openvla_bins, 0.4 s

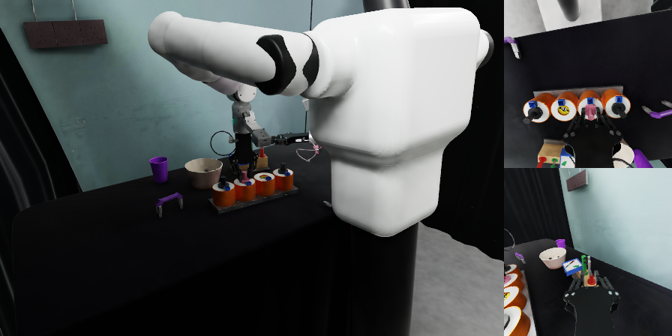R 78 -107 1304, -96 5 27, 23 -39 89, 26. L -22 23 1077, 3 94 33, -89 18 -42, 28. Camera 525, -1 -92 -39

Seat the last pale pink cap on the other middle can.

133 127 131 123 133 125 181 128 122 126 128 128 128 106
